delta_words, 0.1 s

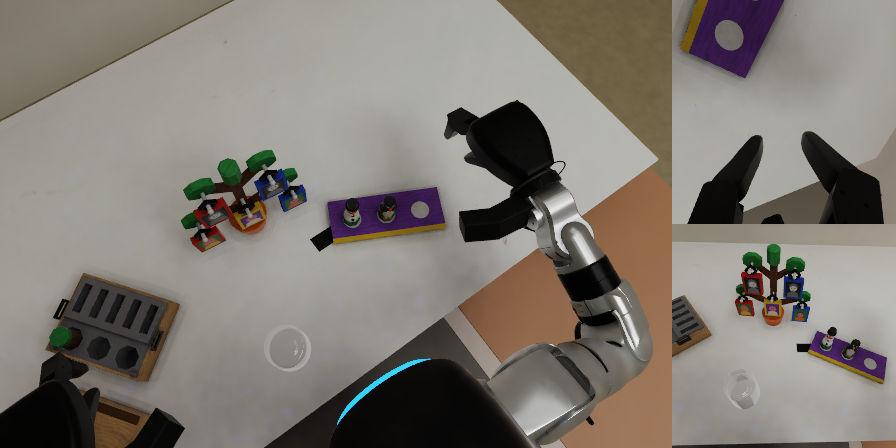R 192 643 352, -11 88 47, -61 -43 66, 37, tips -4 75 146, 1 128 143, -47 55 75. L -347 650 -6, -23 93 29, -37 -36 86, 22, tips 11 87 133, 13 128 132, 55 59 66. Camera 765, -1 95 32, 100 1 0

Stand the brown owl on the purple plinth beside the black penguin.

R left 1 tipaway 0 open 8t500501500i500499500 L left 6 up 1 near 5 tipnear 1 ccw 1 tipleft 1 close 2t500499500i500501500m500500500
